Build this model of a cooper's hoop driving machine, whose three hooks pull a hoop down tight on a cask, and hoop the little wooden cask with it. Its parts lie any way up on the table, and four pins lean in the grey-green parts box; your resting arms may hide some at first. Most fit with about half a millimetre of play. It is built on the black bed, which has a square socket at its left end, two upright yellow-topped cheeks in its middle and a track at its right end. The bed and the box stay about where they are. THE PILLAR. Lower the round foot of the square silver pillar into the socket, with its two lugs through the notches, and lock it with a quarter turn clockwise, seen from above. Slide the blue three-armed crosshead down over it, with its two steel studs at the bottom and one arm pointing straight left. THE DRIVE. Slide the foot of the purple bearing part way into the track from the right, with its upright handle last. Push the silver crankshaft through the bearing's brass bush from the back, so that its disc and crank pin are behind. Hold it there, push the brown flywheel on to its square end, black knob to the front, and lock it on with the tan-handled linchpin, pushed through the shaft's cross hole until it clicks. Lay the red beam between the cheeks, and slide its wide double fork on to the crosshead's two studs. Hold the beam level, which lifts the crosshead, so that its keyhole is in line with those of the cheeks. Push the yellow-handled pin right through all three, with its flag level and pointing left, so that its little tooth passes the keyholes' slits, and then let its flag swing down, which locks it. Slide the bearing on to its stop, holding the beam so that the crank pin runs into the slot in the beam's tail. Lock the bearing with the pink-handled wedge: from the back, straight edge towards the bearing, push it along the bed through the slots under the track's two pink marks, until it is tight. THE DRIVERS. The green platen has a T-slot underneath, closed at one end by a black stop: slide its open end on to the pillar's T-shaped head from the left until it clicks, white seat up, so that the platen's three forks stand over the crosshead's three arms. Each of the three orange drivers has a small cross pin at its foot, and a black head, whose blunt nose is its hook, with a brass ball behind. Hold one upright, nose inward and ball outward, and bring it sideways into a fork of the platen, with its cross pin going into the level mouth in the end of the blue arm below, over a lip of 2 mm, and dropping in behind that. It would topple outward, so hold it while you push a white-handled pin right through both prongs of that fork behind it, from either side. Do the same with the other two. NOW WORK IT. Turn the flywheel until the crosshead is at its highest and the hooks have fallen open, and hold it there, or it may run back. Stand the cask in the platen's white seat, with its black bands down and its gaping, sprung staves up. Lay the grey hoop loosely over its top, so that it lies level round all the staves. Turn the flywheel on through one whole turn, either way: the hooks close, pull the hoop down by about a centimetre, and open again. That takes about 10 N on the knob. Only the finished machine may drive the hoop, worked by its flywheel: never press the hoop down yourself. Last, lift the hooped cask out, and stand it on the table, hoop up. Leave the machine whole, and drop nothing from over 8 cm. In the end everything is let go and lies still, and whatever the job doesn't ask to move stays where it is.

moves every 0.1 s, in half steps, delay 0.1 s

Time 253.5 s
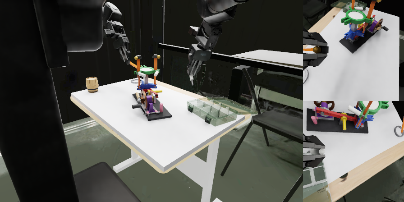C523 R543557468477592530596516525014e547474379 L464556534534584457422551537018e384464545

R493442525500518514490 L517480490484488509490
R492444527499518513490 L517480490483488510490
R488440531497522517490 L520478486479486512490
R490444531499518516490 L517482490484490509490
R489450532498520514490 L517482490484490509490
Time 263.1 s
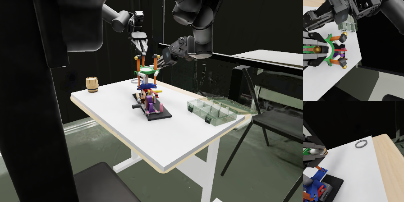C523 R503559514432557546520575437014e528490424 L488541504524554420404499471018e402469547

R495500496
R499500496
R499502498
R499504498
R498502497
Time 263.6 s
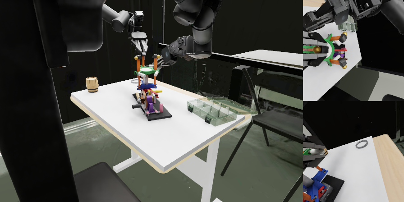C523 R503559514432557546520575437014e529490423 L488541504524554420404499471018e402469547

R498498497
R495498496
R493500497
R493502497
R493500497
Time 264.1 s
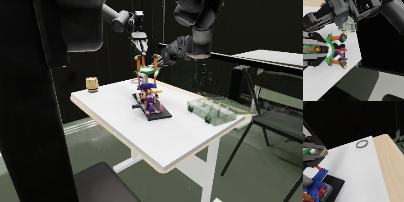C523 R502559513432557546520575437014e530490421 L488541504524554419404499471018e402469547

R496500498
hold
hold
hold
R492500496
R487500495
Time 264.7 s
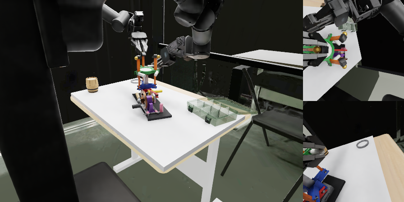C523 R501559513432557546520575437014e530491420 L488541504524554419404499471018e402469547

R484500494
R484500494
R489500495
R489500495
R488500496500502500490
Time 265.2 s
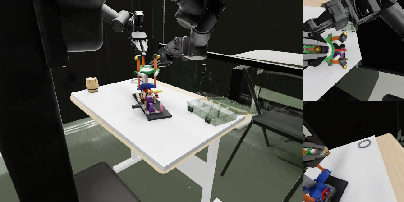C523 R498559512432557546520575437014e531492417 L488541504524554419404499471018e402469547

R489500495
R492498496
hold
hold
hold
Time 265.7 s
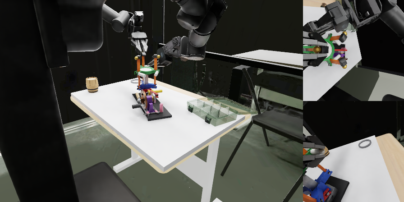C523 R497559512433557547520575437014e531493415 L488541504524554420404499471018e402469547

hold
R497500500501500502514
R497500500501500502514
R499500498500498500512
hold
R504502502
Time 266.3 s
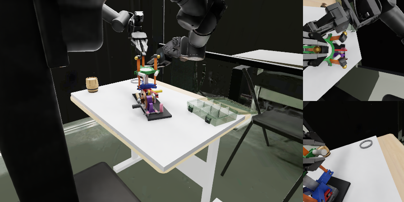C523 R496559511432556547519576437026e531493414 L488541504524554420404499471018e402469547

R504504502
R504504502
R515492494 L500500500502500499514
R526482484 L500500500502500499512
R543472474 L498500501501500502510
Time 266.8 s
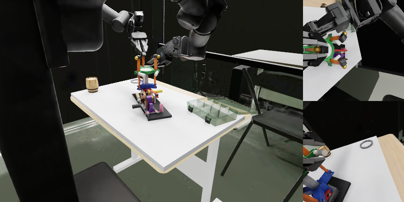C523 R497558510431556546519576437026e532492414 L488541504524554420404500471022e402469547

R550466470
R553454482497504492500 L494490516
R553446492495508486500 L491482529
R530462501499504491500 L495486523
R529464492499504491500 L496482525
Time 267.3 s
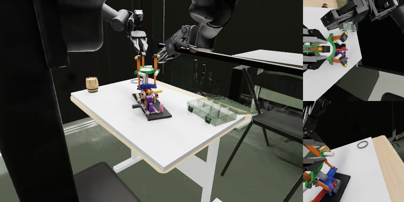C523 R507548506435560547521573435026e539488406 L487539506523555420404498471028e401468547

R535454480494506487500 L491476533
R544442479495508486500 L491472543
R531448464497508485506e518484436 L479484539506502498500
R519456447496508483506e513488422 L468494537512504496500
R511462439495506486500 L464498535515506497500
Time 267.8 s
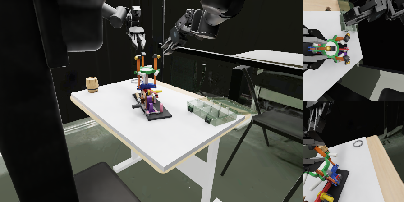C523 R515536499445569547525567430030e544482393 L483535514523557421404500472028e397466547

R497478436495506486500 L453504531515508497500
R486494432495508486500 L442512529517510496500
R476502428495508486500 L434516527518510497500
R473512431495508486500 L435520522519512499540
R470520433495508486500 L434524517519512499540
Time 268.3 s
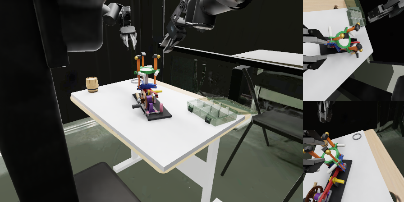C523 R513533483458577548528561426032e545478373 L470537522519568429402507481034e388463546

R467524433494506487500 L433528516516512498540
R478516459497504492500 L460516509509506499528
R479520463497504492500 L460520506510506500517
R475530454496508488500 L446530506514510500507
R463536441494508487500 L433536508516512501500
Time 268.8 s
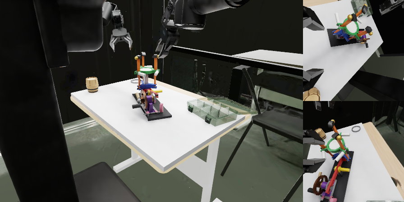C523 R507537471469582548530556423032e542477362 L457543525514576437401510491085e380461544

R475524461495504493500 L458520503508506501500
R476526466498504494500 L461522500510506500500
R476536458496508488500 L448532502514512500500
R459546446495508489500 L435538502516514501500
R473528465497504495500 L461524500508508501500
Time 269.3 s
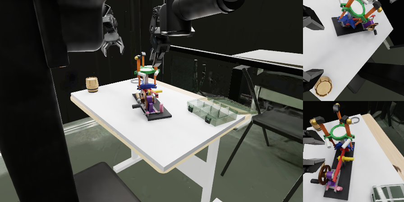C523 R500545460481586547530551420032e538478354 L444551526508584446401511502085e374460541

R473532465497506495500 L463524499508508501500
R475542464496508488500 L450536501513512501500
R456554448493508490500 L436544499514512502500
R471532469497504495500 L462526498508506501500
R469536470497504495500 L463526497508508501500
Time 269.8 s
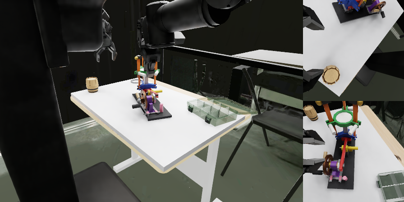C523 R494554451491588546530547417032e533483351 L432559527503589454401510512085e369460539

R474546470499508488500 L453540499514514502500
R457562457495508489500 L441548495513514505500
R472542471494504495500 L465528495507508503500
R473542475497504495500 L465530495508508504500
R481546477499508488500 L462540498512510504500
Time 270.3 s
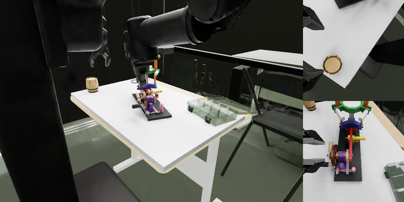C523 R487563445501589545529543415032e527491350 L423567527498593463403507522085e367460538

R470552468495506493500 L458542493510510503500
R474542474497504495500 L467534494507510503500
R488524486 L480518497504504502500
R490520490498502497500 L487516495504504502500
R494522492498504494500 L486520498504506502500
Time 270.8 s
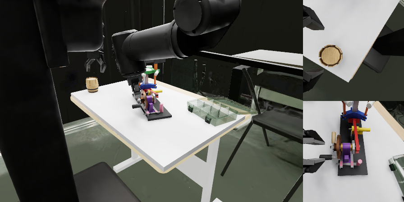C523 R483572440508589544528541413032e522497350 L416575526494595470405503530085e367461538

R490524490499504496500 L484520494504506502500
R491520491499502496500 L487516499504504502500
R494516492e502510516 L488514496504502502500
R494516495500502497500e505508518 L489514498504502502500
R497514495 L489514495504504502500
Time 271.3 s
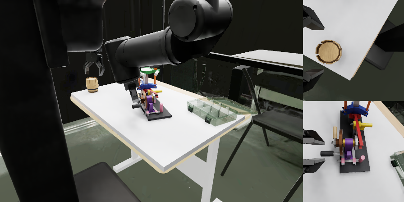C523 R481576438512589543527539412032e520500351 L413579526492596474406501533085e367462538

R495514496499500496500 L490514497
R499510498 L493510497
R499506498 L496504501
L497502502
hold
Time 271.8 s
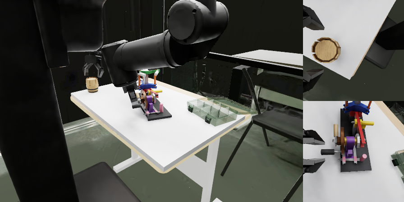C523 R480578437513589543527539412032e519501353 L412581525491596475406500535085e368462538

hold
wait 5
R504522512 L495526493
R506542523 L495552486500502500500
R510544525 L492554481
R509536523 L491546484
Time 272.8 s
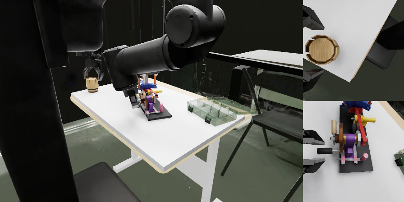C523 R480584439513589543527538412032e518503355 L412587524491597476406500535085e371465539

R505520514502500499469 L494526492500500500460
R502504506502500499469 L497508495500502500460
R501500502500500500480e506500508 L500500500500500500460
R501500502500500500484e507498507 L500500500500500500460
R501500502500500500484 L500500500500500500460
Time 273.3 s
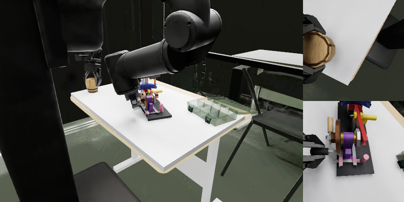C523 R481587441514589543528539412017e518505358 L411592522491597476407500536068e373467540

R503500500500500500484 L500500500500500500460
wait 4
R500504503 L500486500
R501508504 L500474500
R498516511 L506458501
R496522515 L510446503
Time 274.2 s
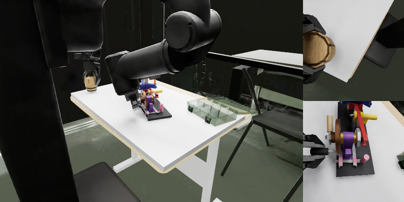C523 R481588442514589543528539412017e518506359 L410589522490596476407499536068e371465539

R493520522 L514434500500496497490
R492516523 L520428498502492499490
R492510523 L525426494502490499490
R493506522 L528426495500490497490
R492504520 L527430496500492497490
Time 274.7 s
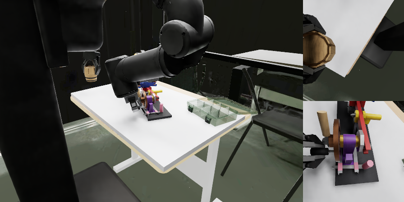C523 R480592447514589543527539412017e516509363 L412572521490596476405498531068e362459534

R492502520 L529432496502492496490
R494498519e503506525 L533430494502490496490
R494496519e503506525 L534428493502490496490
R494494519 L536430492503490498490
R492492520 L539430490502492499490
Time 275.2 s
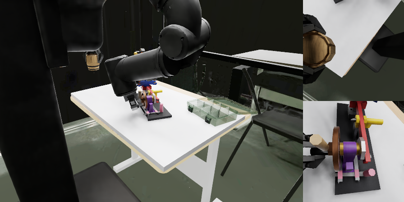C523 R478592451514589543527538412017e516511368 L418556519493597476403498522068e355454529

R492488520 L541430488500492497490
R492484520 L543432492502492496490
R492482520 L544436489503492498490
R492478520 L545436488503492498490
R494478516 L547438484502492496490
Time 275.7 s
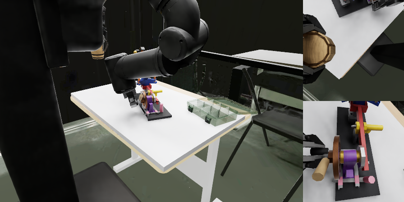C523 R477590454514589543527538412017e516512370 L427539516494597476401497514068e353453528

R496476512 L552440483502492496490
R497476510 L552440483502492499490
R497480507 L553444482502492499490
R500484503 L558446481502492496490
R500486503 L557448480502494496490
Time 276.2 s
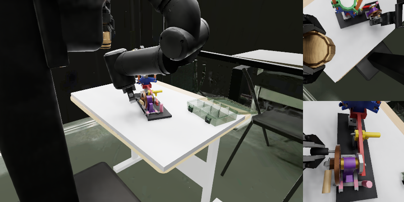C523 R477585456514589543528538412017e516511371 L437527512496597477400497505068e357453531

R500490503 L559452480503494498490
R501494502 L563456478502492499490
L563458475502492499490
L564466477503494498490
L568472474502494496490
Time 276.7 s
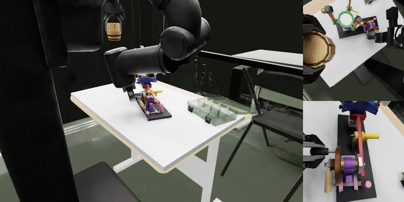C523 R476584456514589543527538412017e517511371 L454516506498597477400497495068e373454542

L569474473500492497490
L570484475502492499490
L573496475502492499490
L569502473500492497490
L565516474500492497490
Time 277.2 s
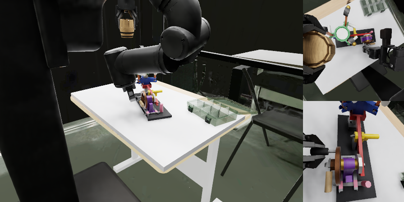C523 R477584456514589543528538412017e517511371 L471513500501598478401498487068e397454548

L560528475500492500490
L556536475498492501490
L548546478500492500490
L541556481500490500490
L532558483498492501490
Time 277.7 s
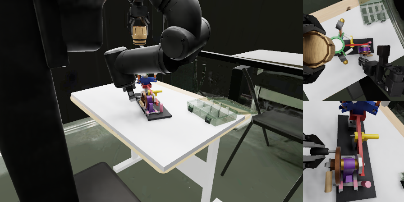C523 R477584456514589543528538412017e517511371 L485521495504598479402499478068e415459548

L517536490
L513530494500496500490
L514532495502494499490
L509534491
L508526494500498500490
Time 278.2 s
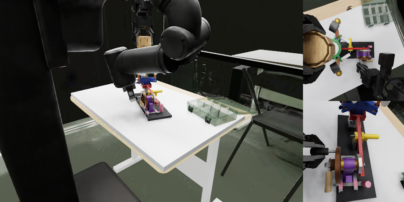C523 R477584456514589543528538412017e517511371 L490532493505598479404499473068e421465546

L508520497500496500490
L505516497
L505514497
L503514498
L504514499500498500490
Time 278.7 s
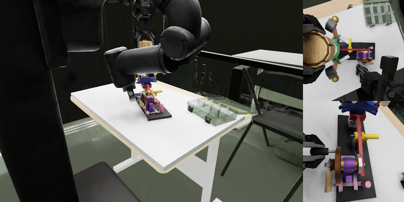C523 R477584456514589543528538412017e517511371 L491537492505598480404499471068e423468545

L505514497
L505508497
hold
hold
hold
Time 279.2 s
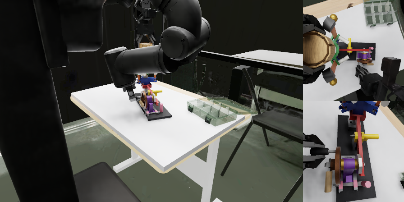C523 R477584456514589543528538412017e517511371 L492539492505598480405498470068e423470544

hold
L500518503498500497490
L498534504
L492530506
L494524502497498500490
L498524504
L495526503
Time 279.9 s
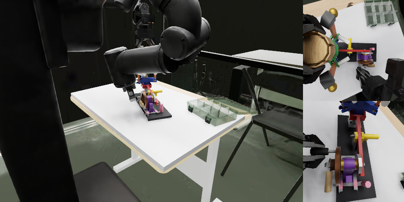C523 R477584456514589543528538412017e517511371 L491545492507597478405500470068e421473544

L498520504
L497516502497500500490
L498514501
L498516504
L497516502
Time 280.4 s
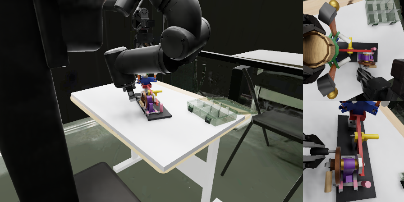C523 R477584456514589543528538412017e517511371 L491550493507597477405500469068e419475544

L497514502
L498506501499500498514
L500502500499500498513
L498500501500500500511
hold
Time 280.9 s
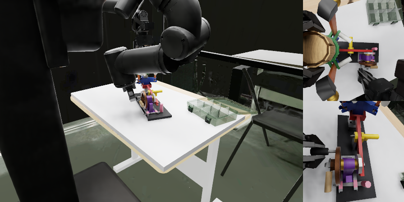C523 R477584456514589543528538412017e517511371 L491552493508597477405500469078e418476544

hold
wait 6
L498484504
L499470508
L499450513
L498440514
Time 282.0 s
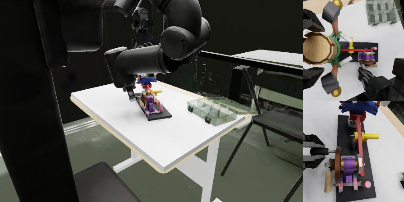C523 R477584456514589543528538412017e517511371 L490548494507597476405500470079e417474545

L499434516
L498432518
L494452541503506498500
L488474562505512497500
L487494548504506499500
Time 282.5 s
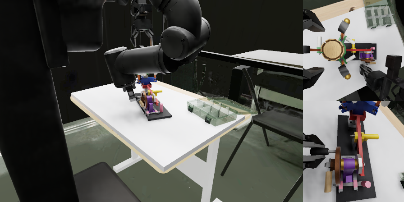C523 R477584456514589543528538412017e517511371 L488534500507597477404501474079e412466547

L489510547504506499500
L486522556504512499500
L480528573507512500500
L481532567507512500519
L482538564506512501519
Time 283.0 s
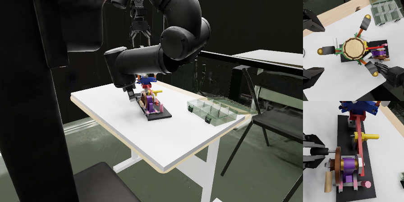C523 R477584456514589543528538412017e517511371 L485537515507598481401504484082e403463548

L482542564506512501514
L487528541504506502500
L488530538504506502500
L488538545503512500500
L483550559504512502500
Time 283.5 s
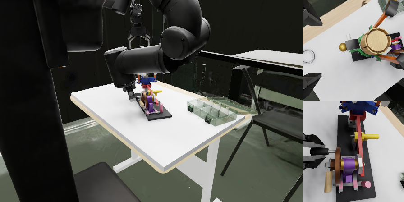C523 R477584456514589543528538412017e517511371 L482544528506599485400505494098e399464548

L488532538504506502500
L488534535503506500500
L488542542504512499500
L483554556506512501500
L490534531503508500500
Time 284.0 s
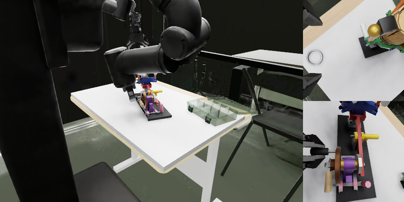C523 R477584456514589543528538412017e517511371 L480553538504599488400505503098e398465547

L489536532504508502500
L490546539504512502500
L484556550504512502500
L490536531503508500500
L489538530504508502500
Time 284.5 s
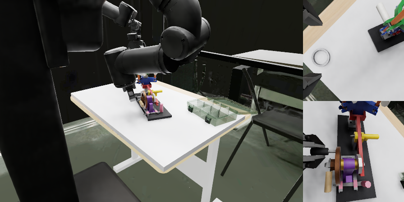C523 R477584456514589543528538412017e517511371 L477564550503600492401504514098e403468547

L491550536504512502500
L483560546504512502500
L488538528504506502500
L488542525504508502500
L492550527503512500500
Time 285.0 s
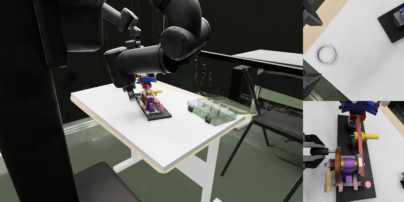C523 R477584456514589543528538412017e517511371 L475573558502600495402503522098e407471546

L488552531502510503500
L490542524502508503500
L493534517504506502500
L494530512504504502500
L495526506501504502500
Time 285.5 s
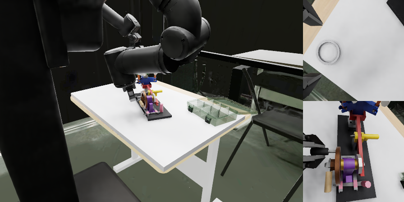C523 R477584456514589543528538412017e517511371 L474584565501600499405501531098e416476544

L496522505
L495518506501504502500
L496516505
L497516502500504500500
L495518503
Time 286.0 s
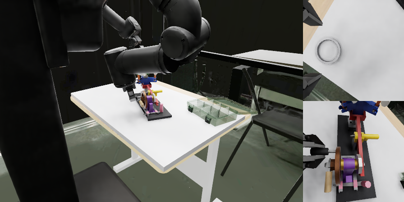C523 R477584456514589543528538412017e517511371 L473588567501600500406501534098e419478543

L495514503
L497508500
L499504498
L498504497
L498502497
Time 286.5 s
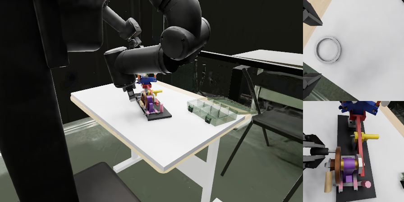C523 R477584456514589543528538412017e517511371 L473590568501600500406501534098e421479542

L499502496
L499502498
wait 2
L499530498
L498556497
L493560490498500504500
